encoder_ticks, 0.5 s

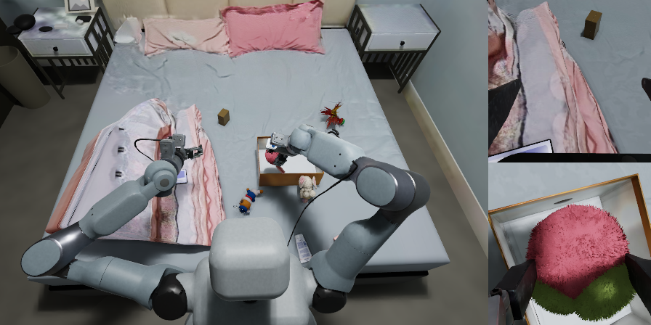R joints -89 -69 48 103 94 -18 -27, 549 -144 177, 40 20 -89, 90 -27 35, 73. L joints 112 20 -101 -124 -140 30 -56, 543 215 288, 81 -12 -57, -13 -99 2, 101. Camera -92 5 1153, 53 -1 -85, -4 -100 -2
1037,1261,2592,3215,3113,1840,1736,73,3326,2277,895,635,450,2389,1413,101

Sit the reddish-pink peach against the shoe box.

1111,1297,2565,3304,2911,1991,1713,32,3326,2277,895,635,450,2389,1413,101
